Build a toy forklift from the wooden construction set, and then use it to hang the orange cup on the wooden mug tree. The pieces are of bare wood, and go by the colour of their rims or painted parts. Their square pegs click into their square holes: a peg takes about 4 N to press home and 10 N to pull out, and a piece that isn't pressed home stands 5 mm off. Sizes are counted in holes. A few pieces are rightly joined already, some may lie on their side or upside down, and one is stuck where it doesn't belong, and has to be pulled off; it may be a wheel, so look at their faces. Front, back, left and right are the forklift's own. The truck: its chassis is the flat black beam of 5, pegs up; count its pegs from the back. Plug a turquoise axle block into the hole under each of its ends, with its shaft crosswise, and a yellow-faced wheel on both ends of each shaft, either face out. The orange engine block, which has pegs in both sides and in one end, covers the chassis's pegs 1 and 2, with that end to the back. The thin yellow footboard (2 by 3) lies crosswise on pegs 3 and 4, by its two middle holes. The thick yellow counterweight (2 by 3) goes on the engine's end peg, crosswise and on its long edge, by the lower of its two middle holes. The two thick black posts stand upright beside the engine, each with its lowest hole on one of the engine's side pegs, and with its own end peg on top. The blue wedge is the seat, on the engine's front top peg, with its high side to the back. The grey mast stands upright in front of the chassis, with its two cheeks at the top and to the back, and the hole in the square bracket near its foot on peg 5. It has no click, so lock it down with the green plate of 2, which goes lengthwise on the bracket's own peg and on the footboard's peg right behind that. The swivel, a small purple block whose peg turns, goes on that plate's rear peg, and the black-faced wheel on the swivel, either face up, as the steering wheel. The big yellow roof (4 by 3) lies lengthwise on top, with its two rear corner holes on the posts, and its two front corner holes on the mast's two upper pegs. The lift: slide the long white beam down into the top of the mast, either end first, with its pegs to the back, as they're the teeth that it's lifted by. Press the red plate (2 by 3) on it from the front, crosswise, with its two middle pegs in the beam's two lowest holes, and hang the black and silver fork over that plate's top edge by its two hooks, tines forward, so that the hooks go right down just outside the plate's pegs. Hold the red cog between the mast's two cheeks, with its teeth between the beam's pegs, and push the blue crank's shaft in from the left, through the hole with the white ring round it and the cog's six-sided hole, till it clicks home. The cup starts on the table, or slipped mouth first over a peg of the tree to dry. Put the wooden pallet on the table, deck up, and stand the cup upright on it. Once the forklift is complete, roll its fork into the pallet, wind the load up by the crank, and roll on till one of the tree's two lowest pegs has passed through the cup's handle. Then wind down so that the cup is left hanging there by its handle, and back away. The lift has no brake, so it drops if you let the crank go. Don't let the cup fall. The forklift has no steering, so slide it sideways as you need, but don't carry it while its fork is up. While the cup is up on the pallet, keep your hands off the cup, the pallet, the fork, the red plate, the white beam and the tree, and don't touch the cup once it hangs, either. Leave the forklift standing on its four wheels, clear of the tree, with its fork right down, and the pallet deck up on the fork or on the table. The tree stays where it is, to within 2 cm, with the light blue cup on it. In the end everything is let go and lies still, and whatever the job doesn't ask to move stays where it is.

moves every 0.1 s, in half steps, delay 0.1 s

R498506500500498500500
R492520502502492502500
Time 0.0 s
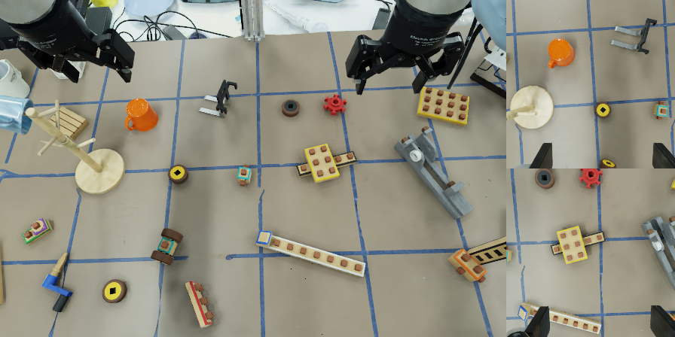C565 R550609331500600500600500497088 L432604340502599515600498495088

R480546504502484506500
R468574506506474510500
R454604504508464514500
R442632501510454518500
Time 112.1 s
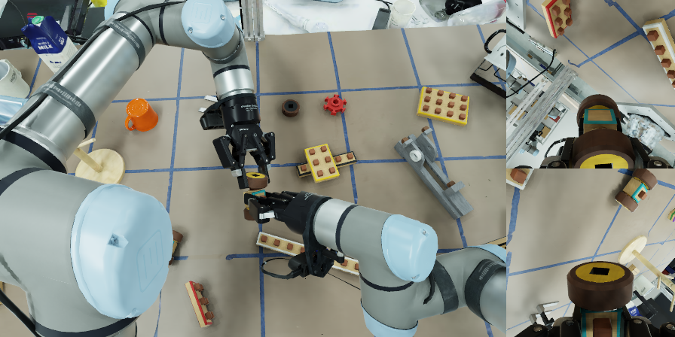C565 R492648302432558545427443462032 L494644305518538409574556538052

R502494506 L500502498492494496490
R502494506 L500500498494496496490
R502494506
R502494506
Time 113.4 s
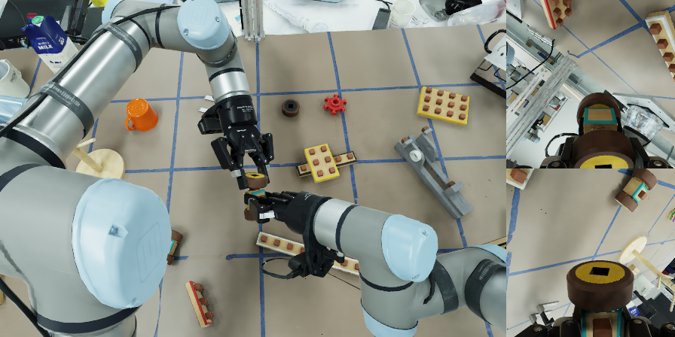C565 R492648302432558545427443462032 L494644305523532408574556538052

R502494506 L500500498490494494490
R502494506 L500500498490492494490
R502494506 L500500498490492494490
R502494506 L500502498492494496490
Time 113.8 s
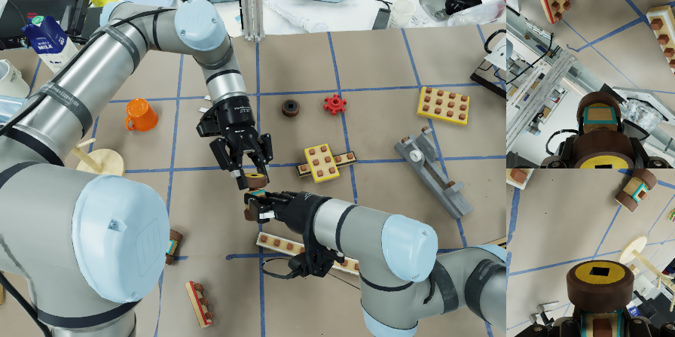C565 R492648302432558545427443462032 L494644305526529408574556538052

R502494506 L498502498494496498490
R502494506
R502494506
R502494506
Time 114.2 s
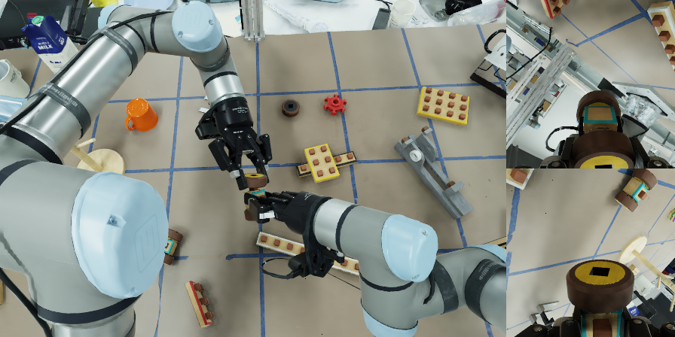C565 R492648302432558545427443462032 L494644305529526408574556539052

R502494506
R502494506
R502494506
R502494506 L500496502
R502494506 L498494504
R502494506 L498494504
R502494506 L498494504
R502496504 L498496504
R502496504 L498496502
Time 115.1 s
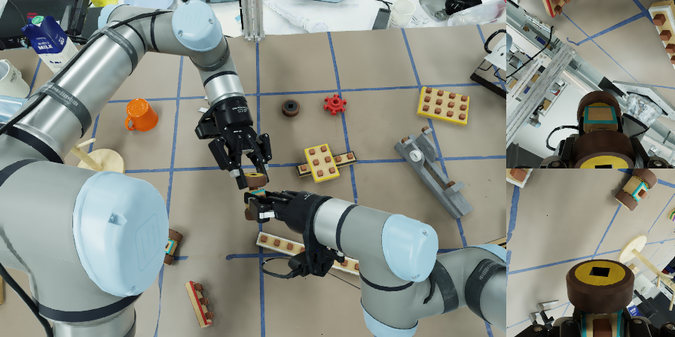C565 R492648302432558545427444462032 L494643305529526408573556538052

R502498504
R502498504
hold
hold
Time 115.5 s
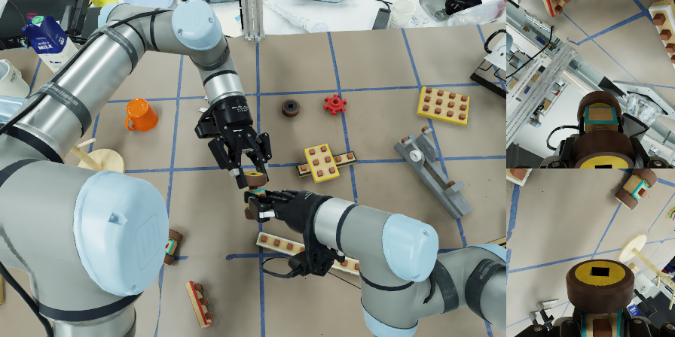C565 R493648303432558546427444462032 L494643306529526408574556538052

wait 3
L500500500494488504490
L500500500488478508490
L500502500482468510490
L498500500478460512490
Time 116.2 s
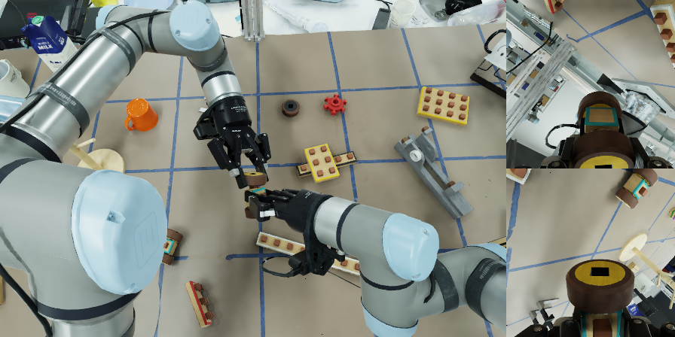C565 R493647303432558546427444462032 L494643306532524408571558540052

L498502500476456514490
L496502500476454514490
L496502498482466512490
L498502496488476508490
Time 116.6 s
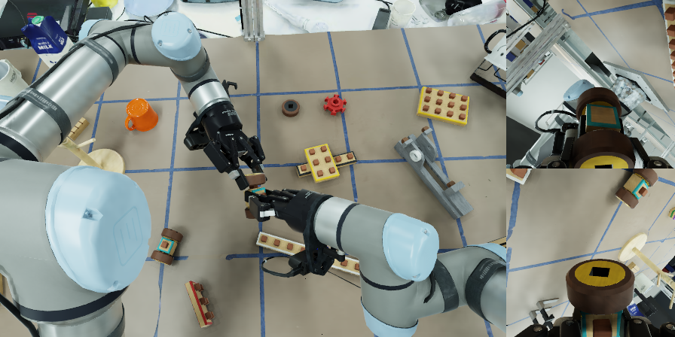C565 R493647303432558546427444462032 L494643306546517413561565545052

L498502496492488504490
L498502494496494502490
L498502494
L498502494
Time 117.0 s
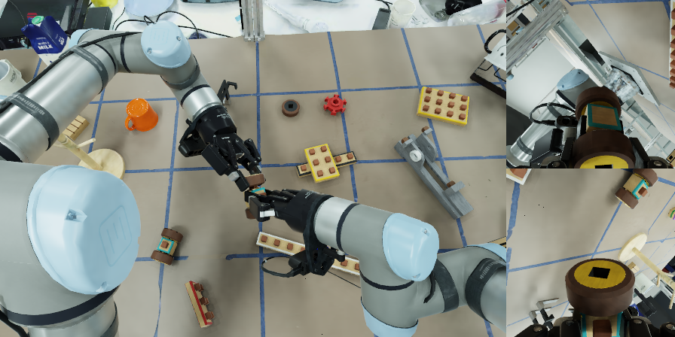C565 R493647303432558546427444462032 L494644305552515416556569547052

L498502494
L500502494
L500502494
L500502494
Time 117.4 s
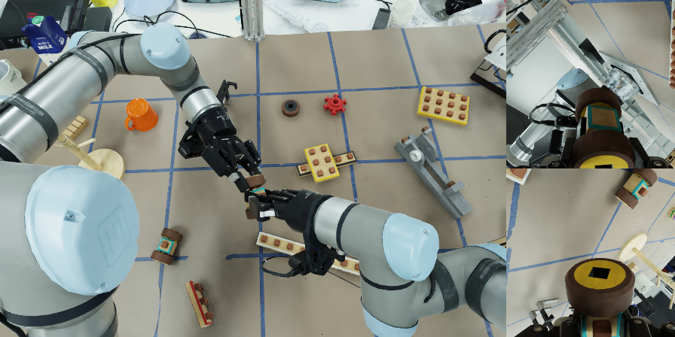C565 R493647303432558546427444462032 L494644305553515416555569547052

L500502492
L500502492
L500502492
L500502490
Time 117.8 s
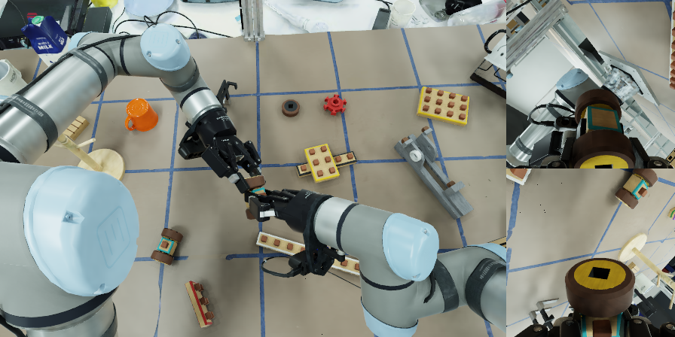C565 R493647303432558546427444462032 L494644304553515416555569547052

L500502492
L500500494
L500500494
L500500494
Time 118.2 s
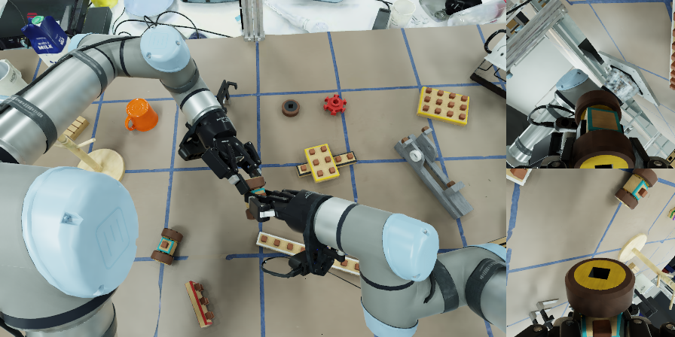C565 R493647303432558546427444462032 L494644304553515416555569547052

L500500500
hold
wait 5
L500502498500500500514
L500502498500500500514
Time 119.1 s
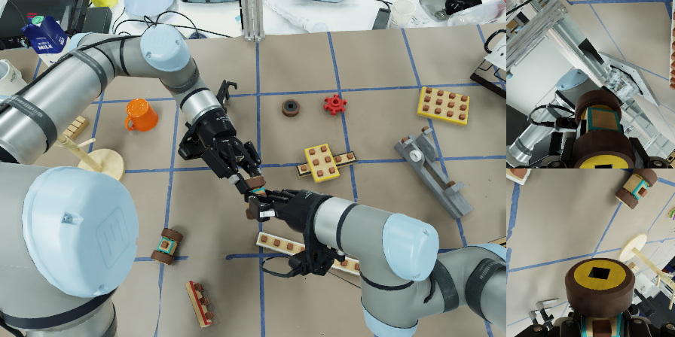C565 R493647303432558546427444462032 L494644304553515416555569547052

L500502498500500500514
L500502498500500500514
L500502498500500500514
hold
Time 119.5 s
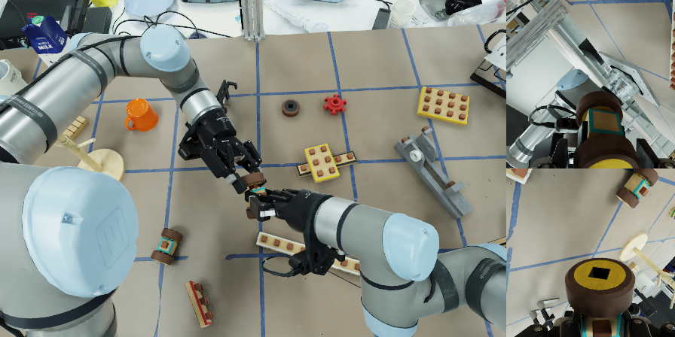C565 R493647303432558546426444462032 L494644304553515416555569547065

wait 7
L498498506
L494496510
L492496514
L490496516
L488498516
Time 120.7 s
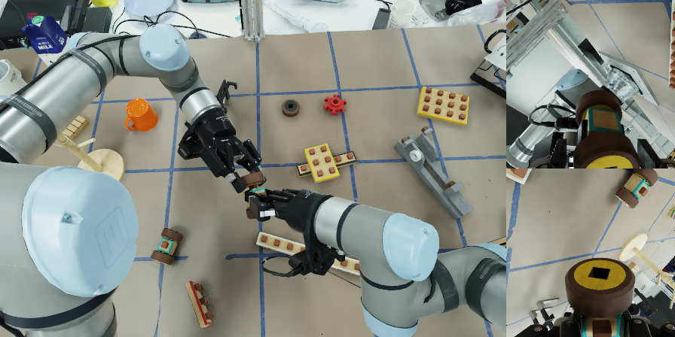C565 R493647303432558546426444462032 L493644305553515416555569547066

L490500516
L490500514
L490500514
L492500512
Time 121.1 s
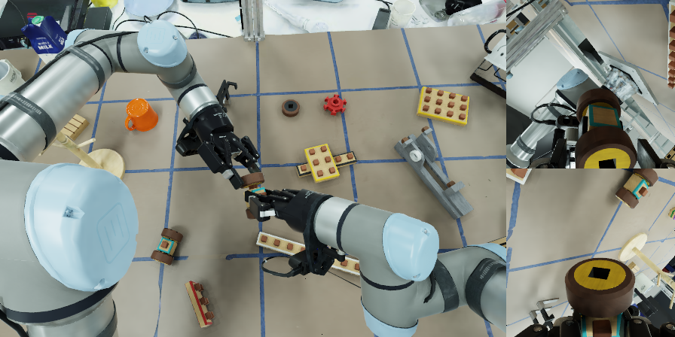C565 R493647303432558546426444462032 L492644306553515416555569547066

L492502512
L492502510
L494502510
L494502508
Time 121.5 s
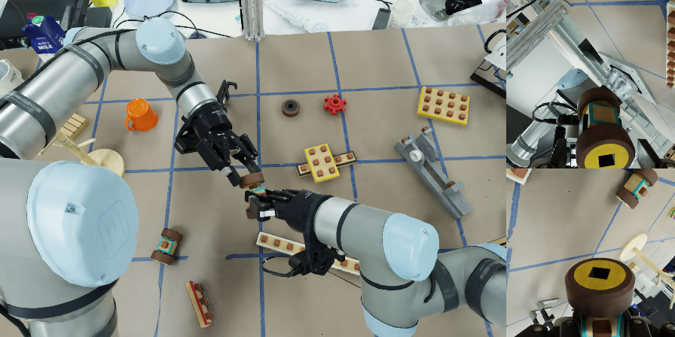C565 R493647303432558546426444462032 L491644308553515416555569547066

L494502508
L494502508
L494502508
L494500508
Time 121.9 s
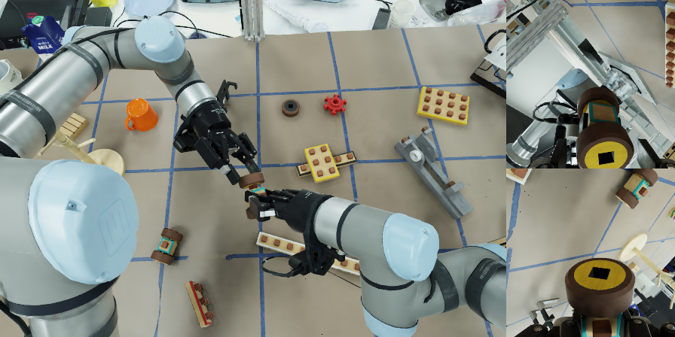C565 R493647303432558546426444462032 L491643309553515416555569547066

L494500508
L494500508
L494502508
L494502508
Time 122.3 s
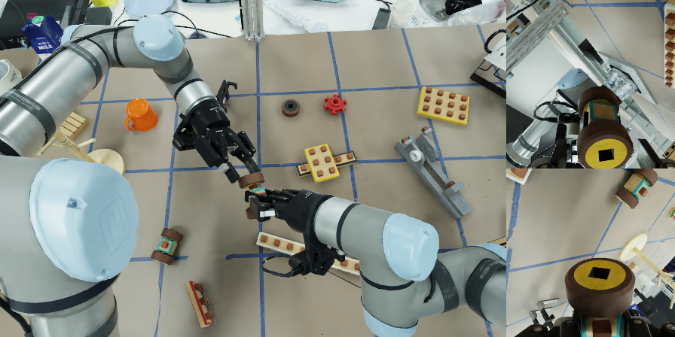C565 R493647303432558546426444462032 L490643309553515416555569547066

L496502506
L496502504
L498502502
hold
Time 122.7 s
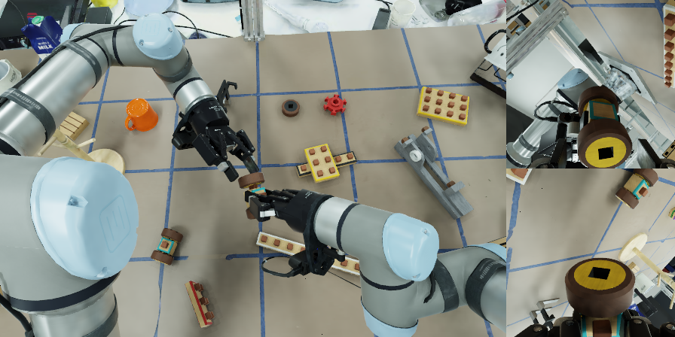C565 R493647303432558546426444462032 L490643310553515416555569547066

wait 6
L496498508
L492498512
L488496518
L488496520
L488496520
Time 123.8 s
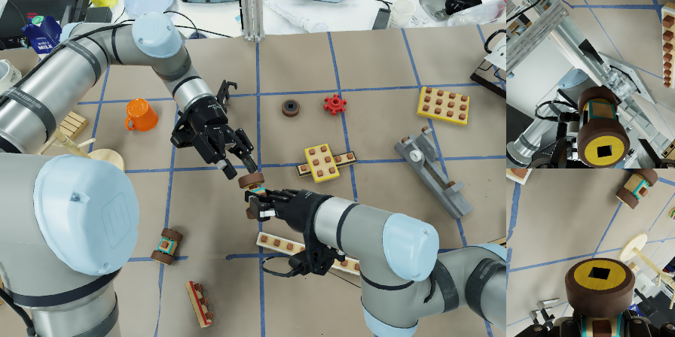C565 R493647303432558546426444462032 L489643311553515416555569547066

L488496518
L488496518
L492496512
L494498508500500500460
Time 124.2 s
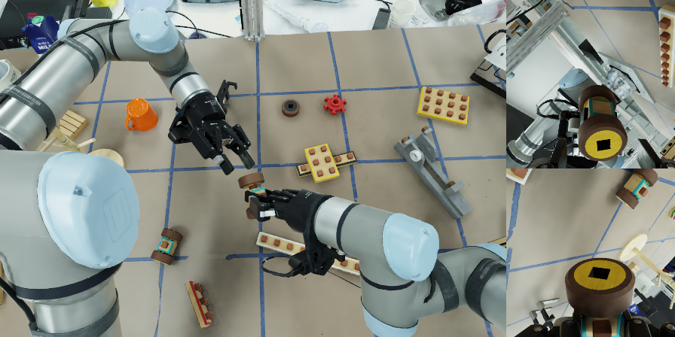C565 R493647303432558546426444462032 L488643314553515416555569547066

L496498506500500500460
L498498502500500500460
hold
L500500500500500500460
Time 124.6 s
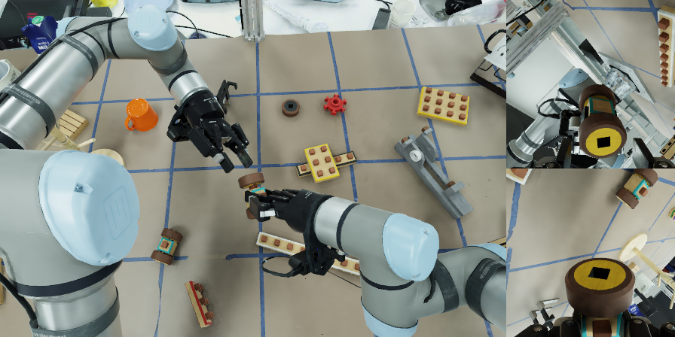C565 R493647303432558546426444462032 L487642315553515416555569547050

L500500500500500500460
L500500500500500500474
L500500500500500500475
L500500500500500500477
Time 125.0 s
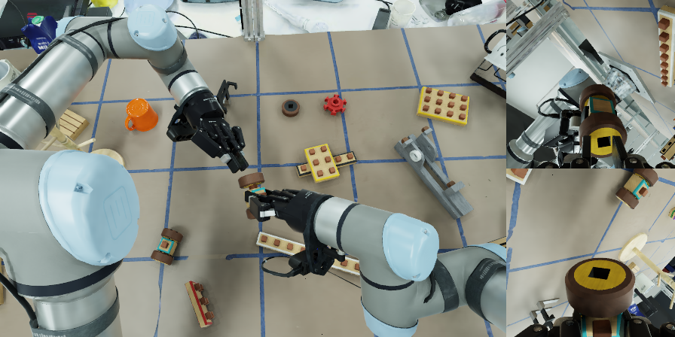C565 R493647303432558546426444462032 L487642315553515416555569547017

L500500500500500500488
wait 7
L504500500504506504500
L506500498508510506500
L510500498510516510500
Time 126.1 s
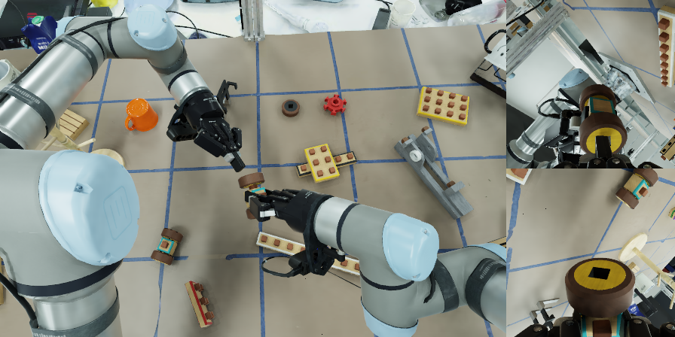C565 R493647303432558546426444462032 L487642315552515416555569547000

L512500498512518510500
L512500498512518510500
L510500498510516510500
L510500498510516510500
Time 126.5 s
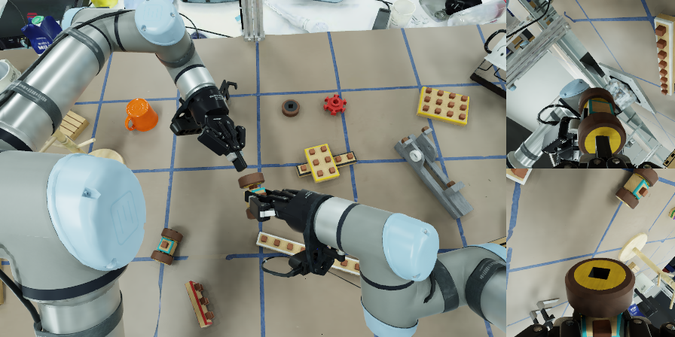C565 R493647303432558546426444462032 L488642315546521414556569546000

L510500498508514510500
L508500498508514508500
L508500498508514508500
L508500498508514508500
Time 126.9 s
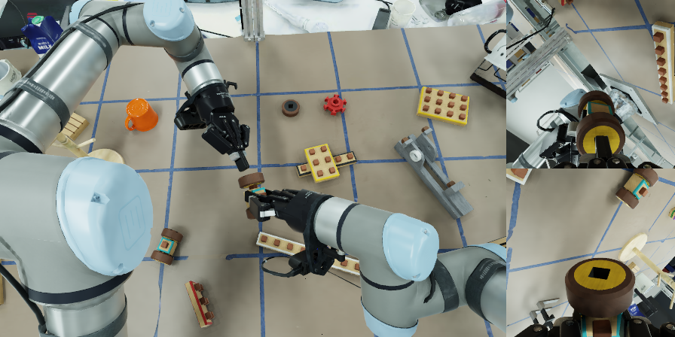C565 R493647303432558546426444462032 L489642314540526412556569546000

L508500498508514508500
L508498498508514508500
L510498498508514508500
L510498498508514508500
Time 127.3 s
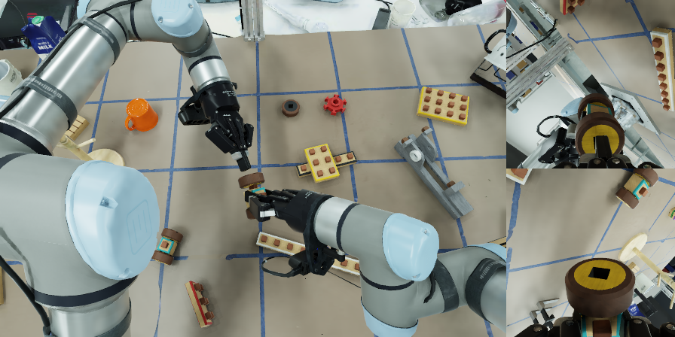C565 R493647303432558546426444462032 L490642314534530411556570545000

L510500498510512508500
L508500498508510506500
L506500498506508504500
L504500498504504502500
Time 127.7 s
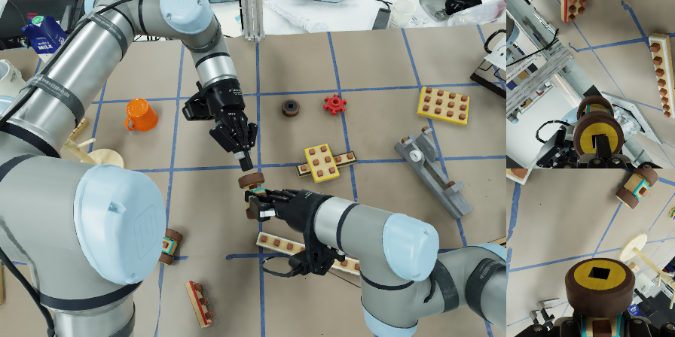C565 R493647303432558546426444462032 L491642314528534410556570544000

hold
hold
hold
hold
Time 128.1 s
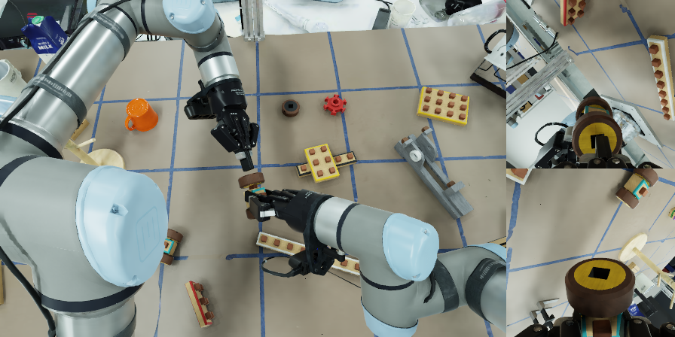C565 R493647303432558546426444462032 L491642314527535410556570544000

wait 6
L500500498
L500502494
L500502492
L500504490
L502504488
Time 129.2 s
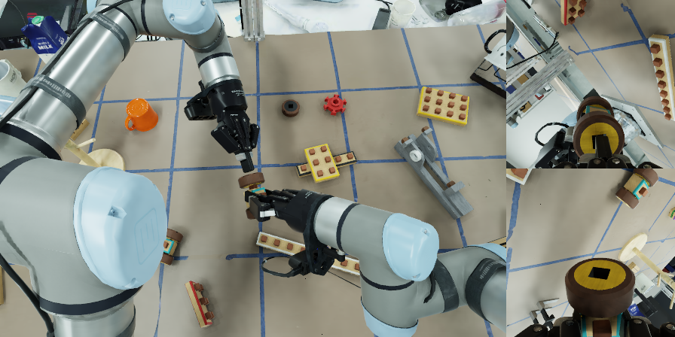C565 R493647303432558546426444462032 L491642313527535410556570544000

L502504488
L502504488
L502504490
L502504492
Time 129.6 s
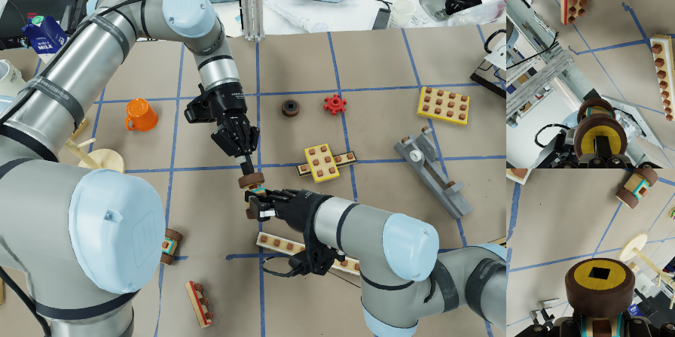C565 R493647303432558546426444462032 L491643312527535410556570544000

L502504492
L502504494
L502504494
L504504494
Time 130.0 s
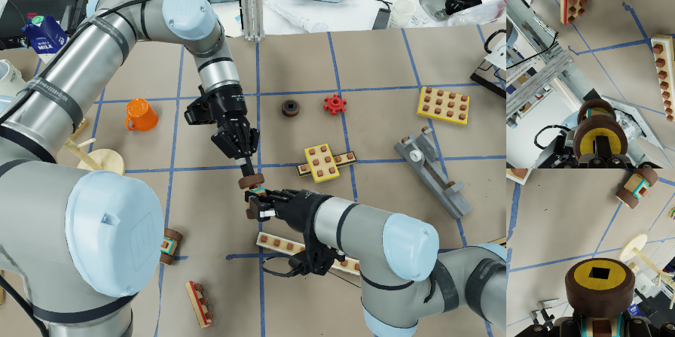C565 R493648303432558546426444462032 L491643311527535410556569545000

L504504492
L504504492
L504504492
L500500500
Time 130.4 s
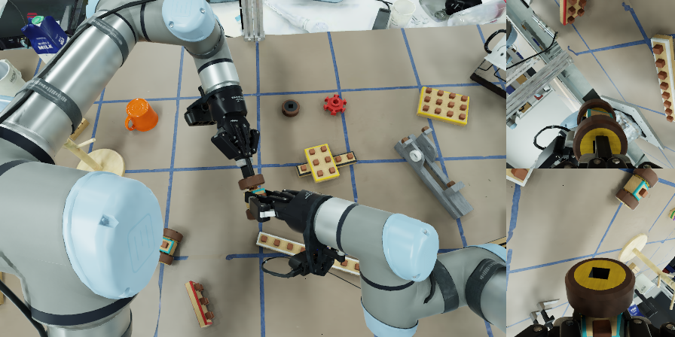C565 R493648303432558545426444462032 L491643310527535411556569545000

L500500500
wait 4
L498498506
L498498508
L498498508
L500500506
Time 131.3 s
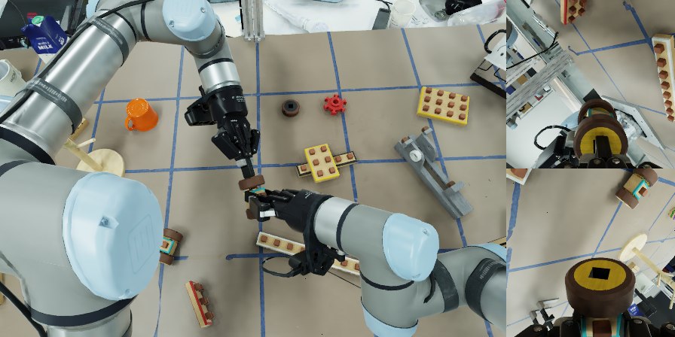C565 R493647303432558546426444462032 L491643310527536411557569545000

L504498502
L504500500
L504502498
L504504496
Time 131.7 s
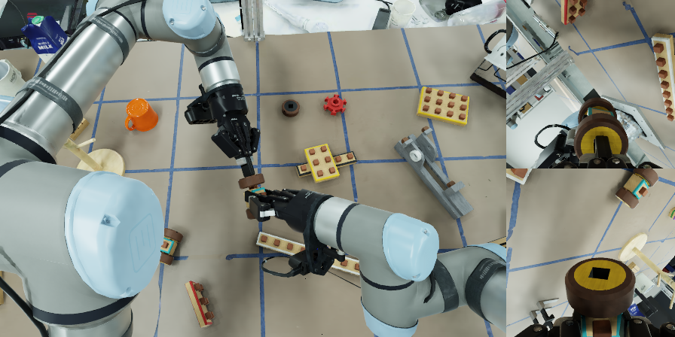C565 R493647303432558546426444462032 L491642311527536410557569545000

L504504496
L504506494
L504504494
L504504492
L502504492
L502504492
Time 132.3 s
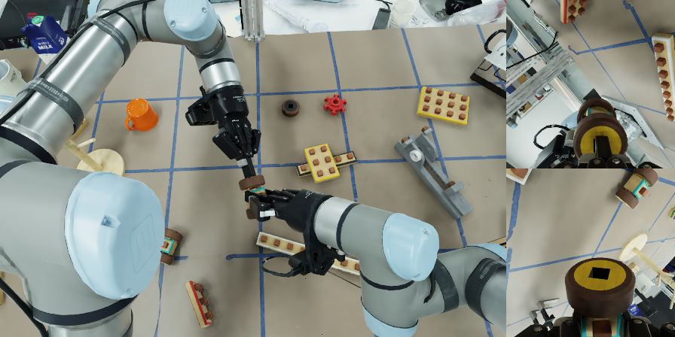C565 R493647303432558546426444462032 L492643310527535410556570544000

L502504494
L502502494
L502502494
L504502492
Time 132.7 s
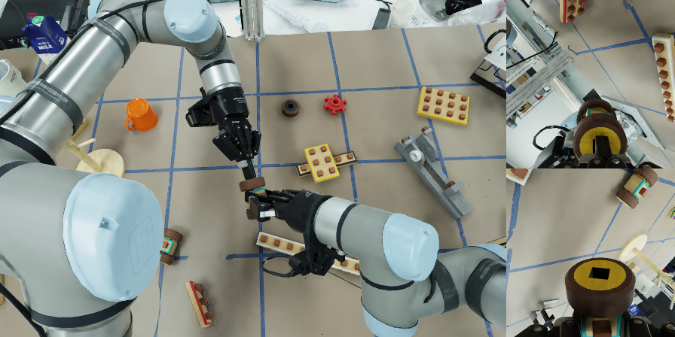C565 R493648303432558546426444462032 L492643310527536411556569545000

L504502492
L504502490
L504502490
L504502490
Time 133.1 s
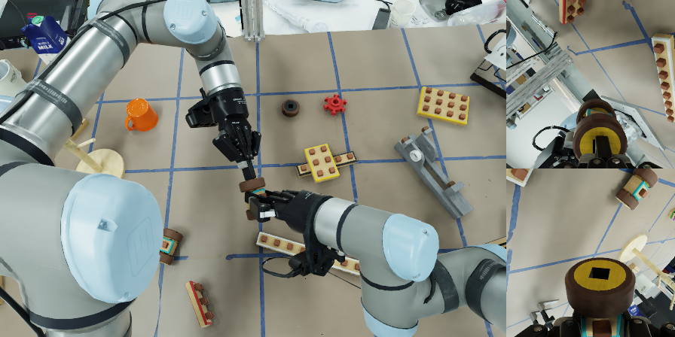C565 R493648303432558545427444462032 L492644309527536411556569545000

R500496502 L500500500
R500496504
R500496504 L500500502
R500496504
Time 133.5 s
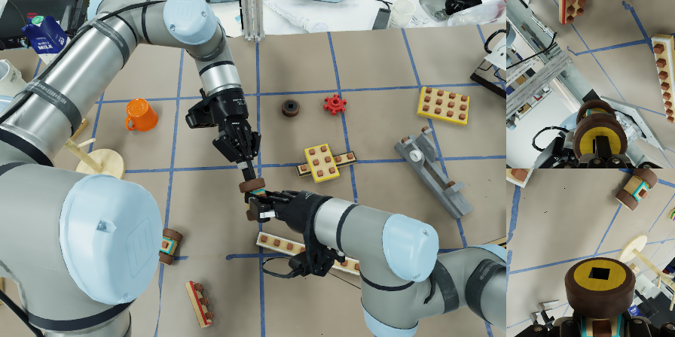C565 R493648303432558545427444462032 L492643309527536411556569545000

hold
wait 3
L498502506
L496498512
L494496516
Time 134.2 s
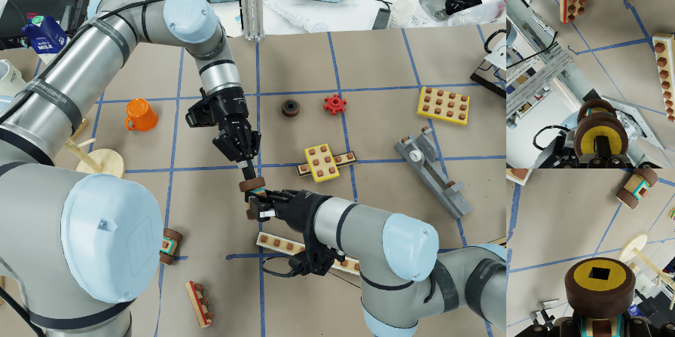C565 R493648303432558546426444462032 L492643310527536411556569545000

L494496520
L494496520
L494496520
L494496518
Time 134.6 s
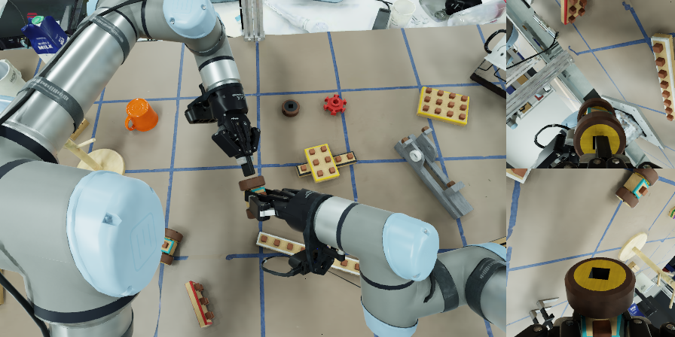C565 R493647303432558546426444462032 L491642312527536410556569544000

L494496518
L496498516
L496498514
L496498512
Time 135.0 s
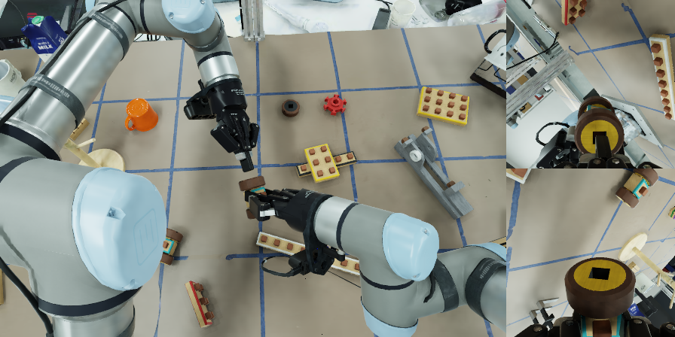C565 R493647303432558546426444462032 L491641313527536410556569544000

L496500512
L496500510
L496500510
L496500510
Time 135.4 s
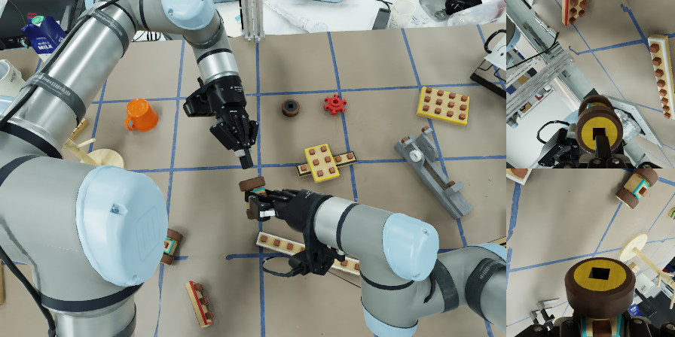C565 R493648303432558546426444462032 L491641315527536410556569544000

L496500510
L498500510
L498500508
L498500508
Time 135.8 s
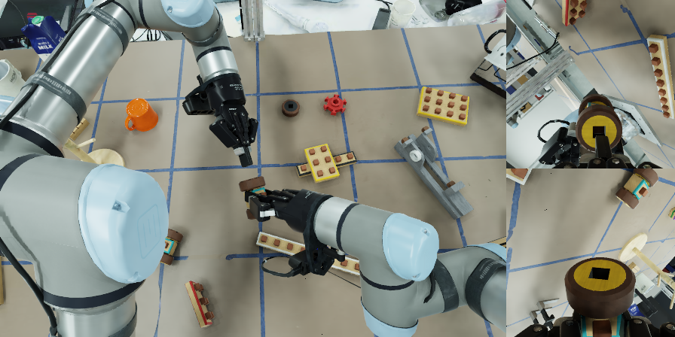C565 R493648303432558546426444462032 L490640316527536410556569544000

L496500508
L496500510
L496500510
L498502508
